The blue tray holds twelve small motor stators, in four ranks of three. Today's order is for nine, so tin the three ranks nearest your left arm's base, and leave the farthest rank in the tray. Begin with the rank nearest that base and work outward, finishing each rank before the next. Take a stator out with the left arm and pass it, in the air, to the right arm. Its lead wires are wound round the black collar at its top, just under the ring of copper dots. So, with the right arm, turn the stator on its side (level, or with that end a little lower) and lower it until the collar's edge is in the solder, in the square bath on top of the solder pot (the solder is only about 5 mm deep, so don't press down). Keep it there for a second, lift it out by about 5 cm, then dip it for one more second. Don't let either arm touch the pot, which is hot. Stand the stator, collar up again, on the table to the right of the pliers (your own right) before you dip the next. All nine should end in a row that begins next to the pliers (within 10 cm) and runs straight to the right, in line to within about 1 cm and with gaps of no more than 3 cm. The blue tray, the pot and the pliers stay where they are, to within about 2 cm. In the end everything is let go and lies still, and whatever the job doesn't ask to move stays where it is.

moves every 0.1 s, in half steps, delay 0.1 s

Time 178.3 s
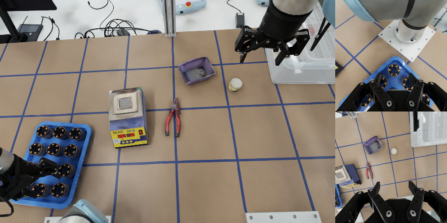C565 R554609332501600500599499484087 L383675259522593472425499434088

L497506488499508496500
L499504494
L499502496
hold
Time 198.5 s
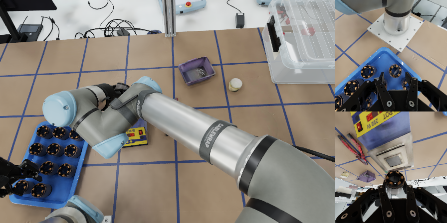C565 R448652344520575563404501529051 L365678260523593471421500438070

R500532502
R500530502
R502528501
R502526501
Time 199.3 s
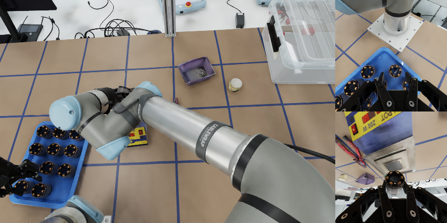C565 R448658344520575563404500529051 L365678260523593471421500438070

R502518501
R502516501
R502514501
R502512501
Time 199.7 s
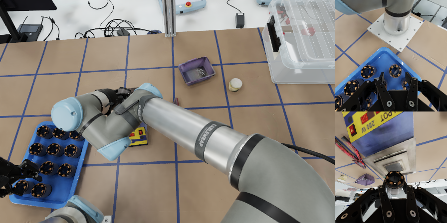C565 R448660344520575563404500529051 L365678260523593471421500438070

R502512501
R502510501
R502510501
R502510501
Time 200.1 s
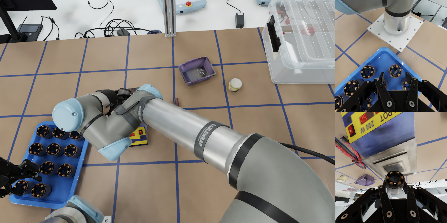C565 R448661344520575563404500529051 L365678260523593471421500438070

R502510501
R502512501
R502510501
R502510501
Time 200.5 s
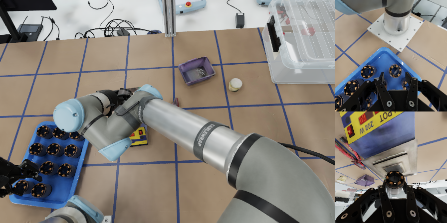C565 R447662344520575563404500529051 L365678260523593471421500438070

R502508501
R502510501
R502508501
R502508501
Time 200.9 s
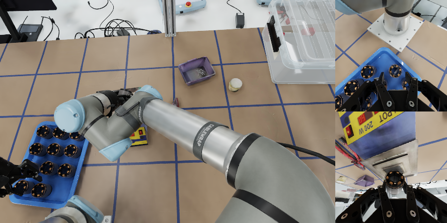C565 R447663344520575563404500529051 L365678260523593471421500438070

R502506501
R502506501
R504504501
R504504501
R502502500
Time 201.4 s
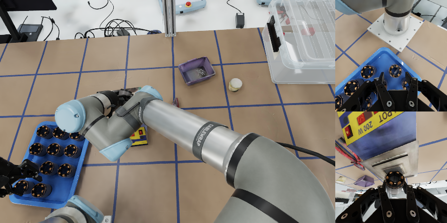C565 R448664344520575563404500529051 L365678260523593471421500438070

R502502500
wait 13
R500494500
R500488500
R500476500
R500466500
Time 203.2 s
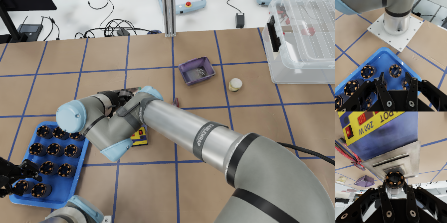C565 R448664344520576563404501529051 L365678260523593471421500438070

R500458500
R500452500
R498450500
R498448500
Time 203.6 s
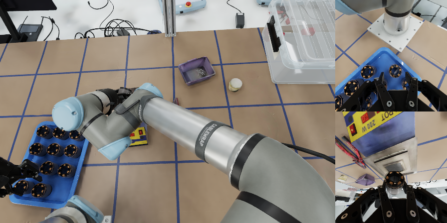C565 R448659344520576563404501529051 L365678260523593471421500438070

R498448500
R500456500
R500464500
R500472500
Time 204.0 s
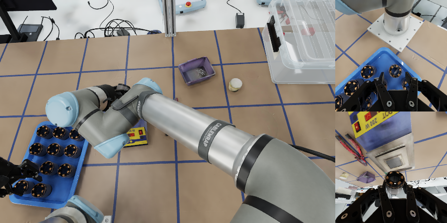C565 R448653344520576563404501529051 L365678260523593471421500438070

R500488500
R500504500
R500520500
R500532500
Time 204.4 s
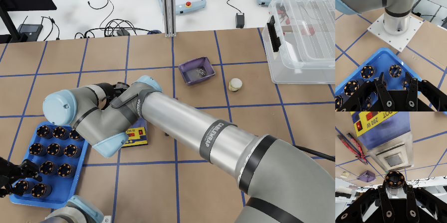C565 R448652344520575563404501529051 L365678260523593471421500438070

R500544498
R500552498
R500554498
R500552500
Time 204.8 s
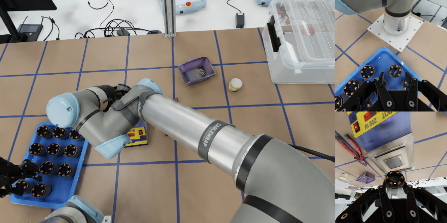C565 R448655344519575563404500529051 L365678260523593471421500438070

R500546500
R500540500
R500532500
R502528500
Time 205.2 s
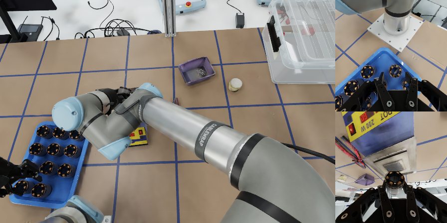C565 R448661344519575563404500529051 L365678260523593471421500438070

R502522500
R502518500
R502512500
R502510500
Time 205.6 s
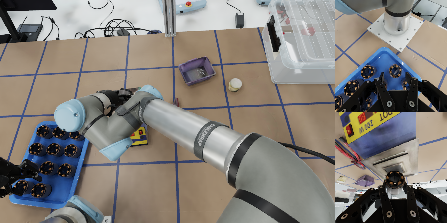C565 R448663344519575563404500529051 L365678260523593471421500438070

R500508500
R500504500
hold
hold
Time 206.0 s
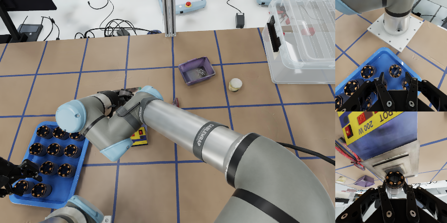C565 R448664344520575563404500529051 L365678260523593471421500438070

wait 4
R500492500
R500488500
R500478500
R500468500
R507464502489500505490
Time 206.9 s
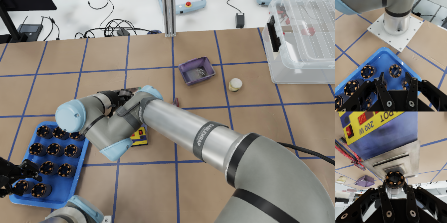C565 R448663344520576562404501529051 L365678260523593471421500438070

R514464505479500507490
R520464505468500512490
R524464506462500514490
R528466505458500515490
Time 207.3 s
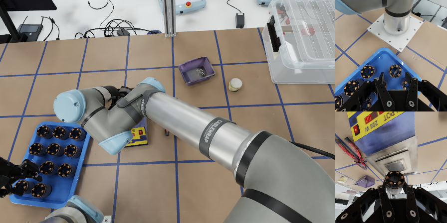C565 R450659345517582555404501529051 L365678260523593471421500438070

R529466507456500515490
R531466507456500515490
R531464507454500516490
R531464507454500514490
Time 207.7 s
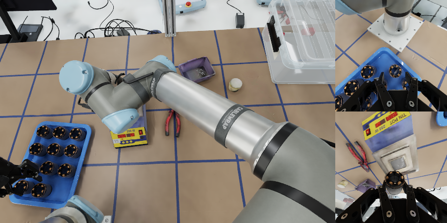C565 R453656345513590541404500529051 L365678260523593471421500438070

R531464507454500514490
R529464507454500514490
R529464507454500516490
R528466505454500516490
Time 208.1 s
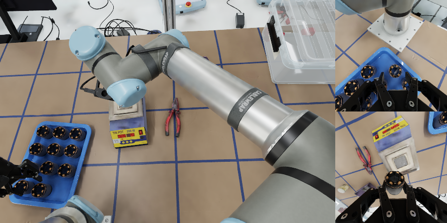C565 R457651347507598521404501529051 L365678260523593471421500438070

R530470505454500516490
R530470505454500516490
R531470507454500514490
R522476505466500511490
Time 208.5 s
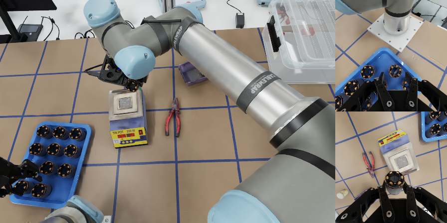C565 R460648347501600504404500529051 L365678260523593471421500438070

R516484504477500508490
R509492502486500503490
R504496501494500501490
hold
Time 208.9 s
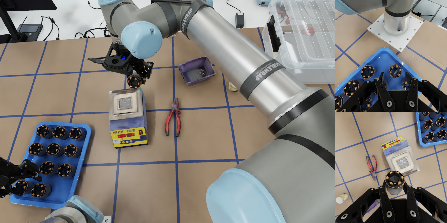C565 R462646348498600492404500529051 L365678260523593471421500438070

hold
hold
R502506501499502502490
R513520503495508505490
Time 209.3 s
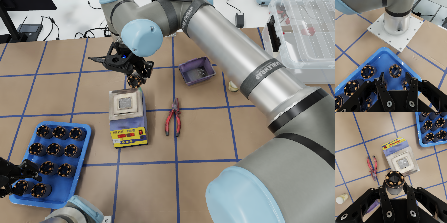C565 R462646348498600491404500529051 L365678260523593471421500438070

R530542505488518511490
R553568505482530517490
R573588502475542525490
R594606497469552533490
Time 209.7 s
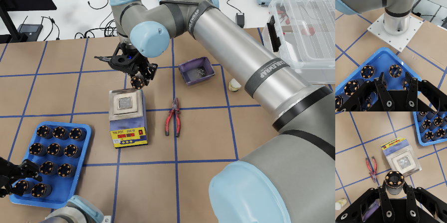C565 R466652348492599486407498537051 L365678260523593471421500438070

R611618489465562540490
R622622478460572545490
R631620463457578550490
R634610450454584555490
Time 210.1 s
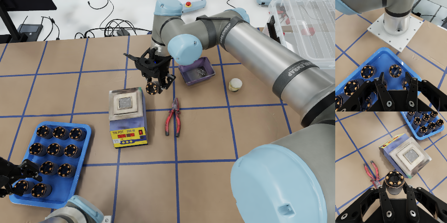C565 R480666347471593476421491561051 L365678260523593471421500438070

R632596436455586559490
R627578425455588561490
R619558416457586560490
R608538411461582559490
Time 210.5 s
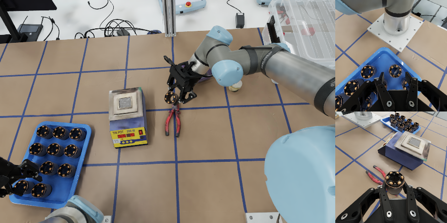C565 R496678340441577476451490586051 L365678260523593471421500438070

R594520413465578556490
R580506416470570553490
R565496424474560546490
R550490436481550538490
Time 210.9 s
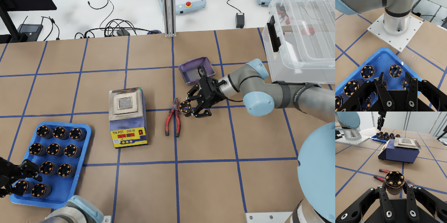C565 R507681330419558488482495598051 L365678260523593471421500438070

R535488452486536528490
R521490468492524518490
R512492481497514511490
R505496488497506505490
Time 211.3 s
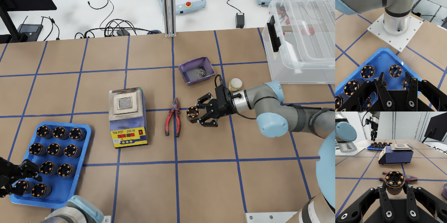C565 R511680325412548497497500600051 L365678260523593471421500438070

R502496493
R501498496
R499498496
hold
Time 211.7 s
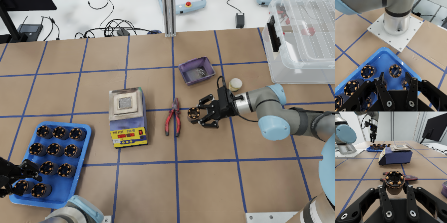C565 R512680324412547498498500600051 L365678260523593471421500438070

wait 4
R500508500 L501508498
R500514500 L501514496
R500524500 L502522493
R500534500 L502528491
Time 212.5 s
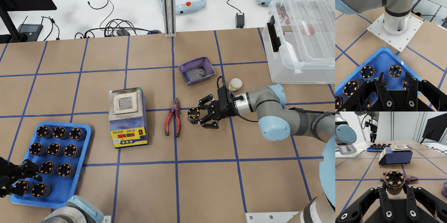C565 R512680324412547498498500600051 L365679259523593471421500438070

R500540500 L501530489
R502544501 L501532489
R502546501 L503532489
R502546501 L503532489
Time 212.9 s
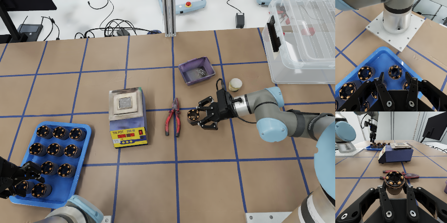C565 R512684324412547498498501600051 L365682258523593471421500438070

R502546501 L503530489
R502546501 L501528489
R502542501 L502524491
R502538501 L500520492
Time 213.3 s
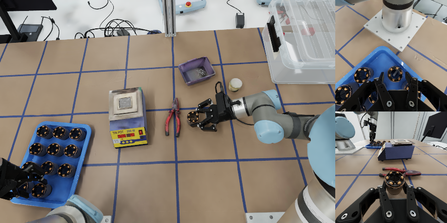C565 R512690324412547498498501600051 L366686257523593471421500438070

R502532501 L500516494
R502526501 L501512496
R502520501 L501508496500500500460
R500514502 L501504498500500500460
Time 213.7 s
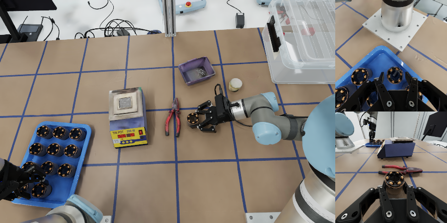C565 R512693324412547498498501600051 L366687257523593471421500438070

R500510502 L500502498500500500460
R500506502
R502504501500500500521 L500502498500500500460
R502502501500500500521 L500502498500498500460
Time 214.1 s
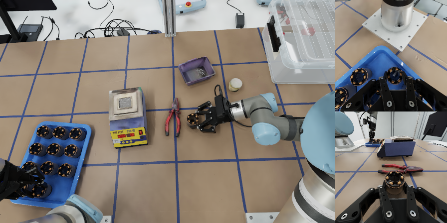C565 R512694324412547498498501600051 L366687257523593471421500438050

R502502501500500500521 L500496498500498500460
R502500501500500500521 L500490500500498500460
R502496501500500500521 L500482500
R502490500500500500505 L500472500
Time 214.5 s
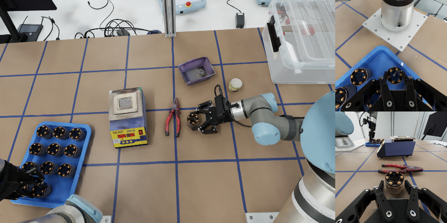C565 R512694324412547498498501600069 L366687256524593471422500438050

R504480499 L498466500
R504470501 L498462500
R506462500 L498460500
R506458500 L498460500
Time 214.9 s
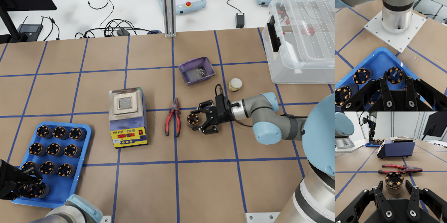C565 R512693324412547498498501600072 L366684256524593471422500438050

R508454500 L499460502
R508454500 L499460502
R508454500 L499460502
R508454500 L500458502
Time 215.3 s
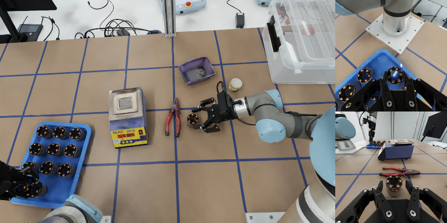C565 R513688324412547498498501600072 L366679256524593471422500438050

R508454500 L500458502
R508452500 L500458500
R506458500 L500460500
R506462500 L498462500
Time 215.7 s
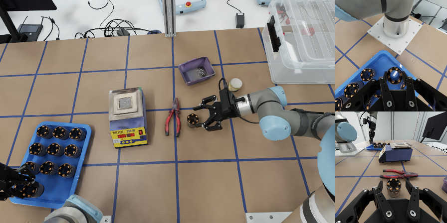C565 R514682324412547498498501600072 L366675256524593471422500438050

R504472501 L499470502
R502482500 L499480502
R502488500 L499488502
R500494500 L500492500
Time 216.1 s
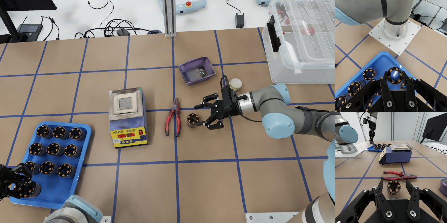C565 R515679324412547498498501600072 L366671256524593471422500438050

R500496500 L500494500
L500496500
hold
hold
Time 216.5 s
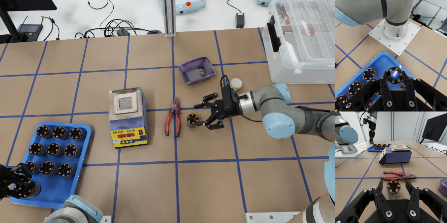C565 R515679324412547498498501600072 L366671256524593471422500438050

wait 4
L505500505
L518496516501494498490
L539492533505484495490
L567484553506472490490
L594474571509460485490
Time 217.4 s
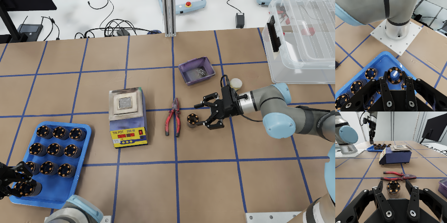C565 R515678324412547498498500600072 L369670259526593473424502435050

L623464589508450482490
L647450599506442476490
L669436606502434468490
L684422608499428463490
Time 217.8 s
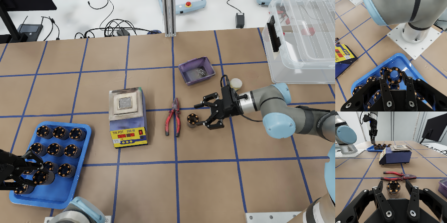C565 R515678324412547498498500600072 L381666268536591481438509422050

L694408606494426458490
L698398601488426453490
L696388591482426451490
L689384580477430450490
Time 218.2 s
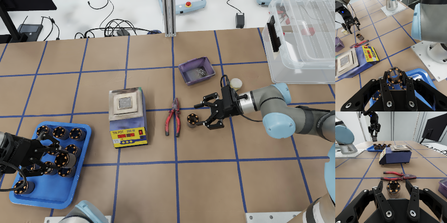C565 R515678324412547498498500600072 L407655282557582496470516406050

L676384569473436451490
L659388557472444453490
L635398546473452459490
L610414536477462465490
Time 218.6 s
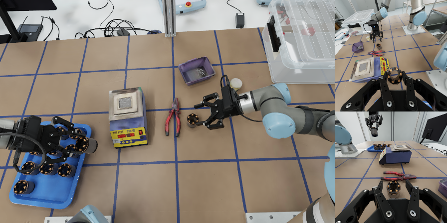C565 R515678324412547498498500600072 L427641290572569504498508400050

L579436526481472474490
L551458516487482483490
L529476509494490491490
L516486504497496495490
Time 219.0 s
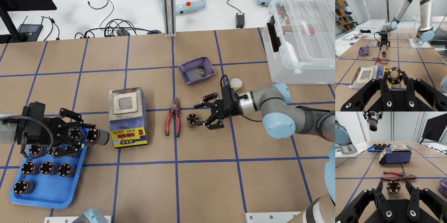C565 R515678324412547498498501600072 L436634293578563508509501400050

L507494502
L504496501
hold
hold
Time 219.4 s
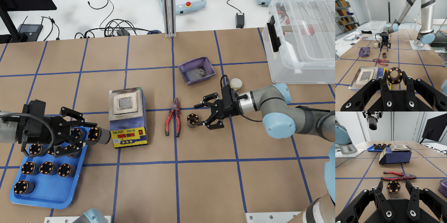C565 R515678324412547498498501600072 L437633293578562508510500401050

hold
R494498500
R476492496499496494500
R451482492495490487500
R420470487492484477500
R388452481490480468500
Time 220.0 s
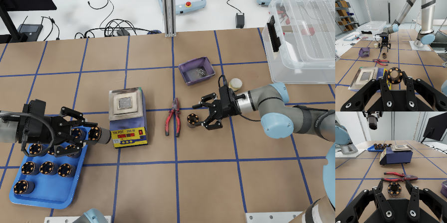C565 R512678324413549496496502600072 L437633293579561508510500401050

R357434472490478459500
R330414462492478452500
R308390449497480447500
R292368435501486448500
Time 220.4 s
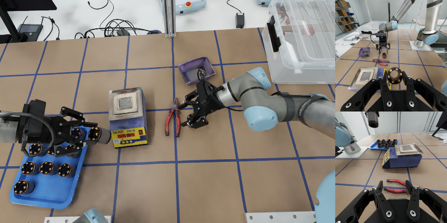C565 R496671320422561486488507599072 L437633293579561508510500401050

R338390446504492460500
R335376434509496463500
R334364422513500468500
R326348408515504469500
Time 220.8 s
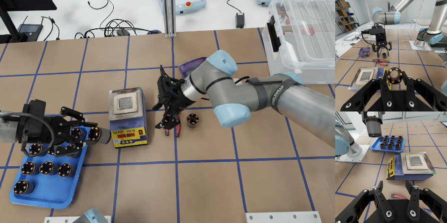C565 R472656312438576483484509598072 L437633293579561508510500401050

R363374423513504478500
R370370417514506482500
R384376418516506488500
R398382421514508490500
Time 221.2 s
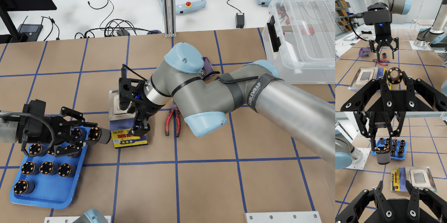C565 R457642304445582488486506599072 L437633293579561508510500401050

R419404434511506493500
R445432454507504496500
R468458473506504499500
R484476485
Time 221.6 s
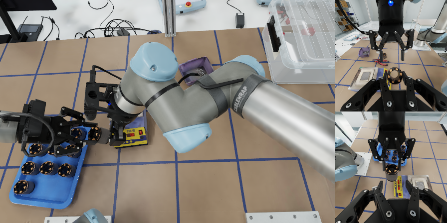C565 R446631295447585493489501599072 L437633293579561508510500401050

R492486494
R496490499
R498492500
R500494500
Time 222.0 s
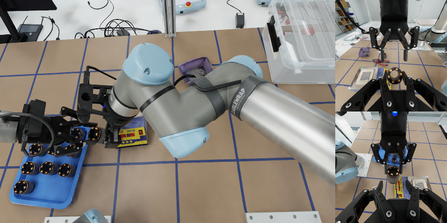C565 R445629294448585494490500599072 L437633293579561508510500401050

R500496502
hold
hold
hold
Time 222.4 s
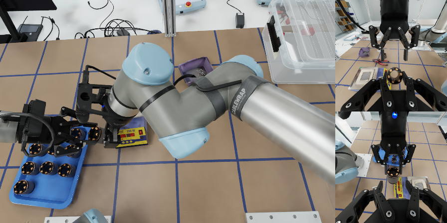C565 R445628294447585495490500599072 L437633293579561508510500401050

hold
R494510500
R489520499
R483530498
R478540495
R476544494
R474546494
